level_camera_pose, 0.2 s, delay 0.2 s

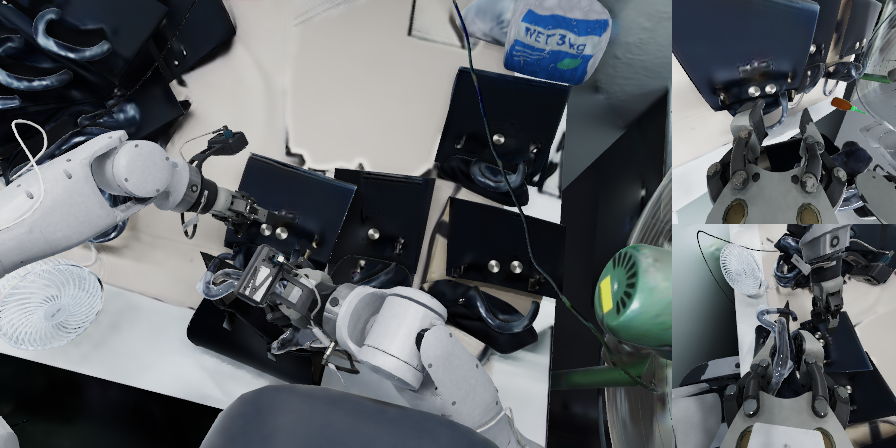R -111 732 163, -79 48 39, 44 0 90, 26. L -132 846 297, 62 78 -1, 75 -60 -27, 46. Camera 1028, 0 95 32, 100 0 0
R472683291421548539544500590026 L467712324562578499575440473046

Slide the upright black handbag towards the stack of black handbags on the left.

R475675290424548545551500586000 L466712324562578499575440473046
